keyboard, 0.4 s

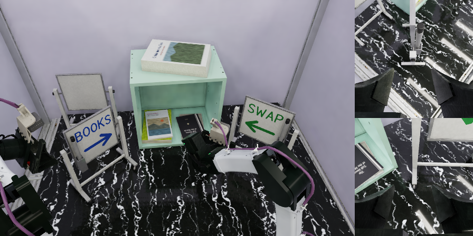R 167 818 696, 52 31 80, 84 -1 -54, 76. L -392 659 536, 60 52 60, 71 -1 -70, 76. Camera 926, 0 68 73, 100 0 0

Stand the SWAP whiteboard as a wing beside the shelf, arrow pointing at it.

R> a2 r1 s2
